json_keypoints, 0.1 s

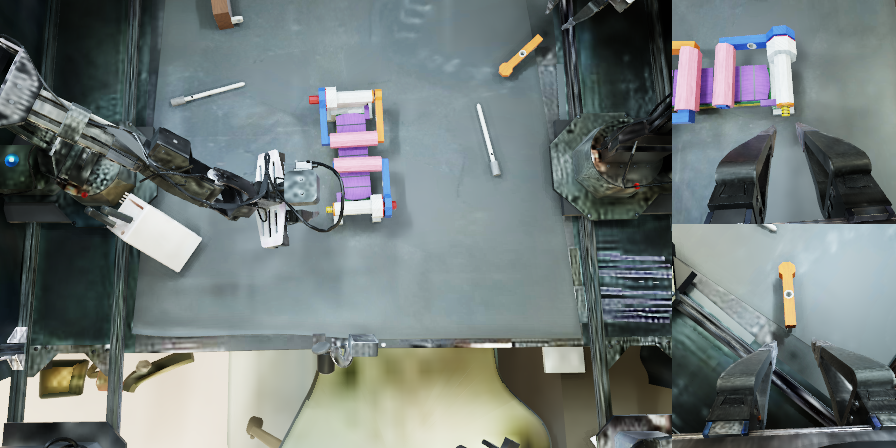R 270 -382 88, -35 45 -82, 76 64 2, 35. L -84 75 100, 4 -64 -77, -100 -5 -1, 19. Camera -291 28 1039, 18 1 -98, -1 -100 -1
{"right": {"points": [312.8, -435.7, 186.7, 249.4, -399.8, 87.4, 291.6, -364.3, 88.6]}, "left": {"points": [-88.1, 152.0, 192.3, -103.6, 74.0, 100.3, -64.2, 75.8, 100.6]}}

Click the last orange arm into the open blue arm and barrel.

{"right": {"points": [312.4, -433.1, 179.0, 245.8, -397.1, 81.8, 288.1, -360.9, 82.2]}, "left": {"points": [-88.1, 151.9, 192.2, -103.1, 74.0, 100.2, -64.6, 75.8, 100.5]}}
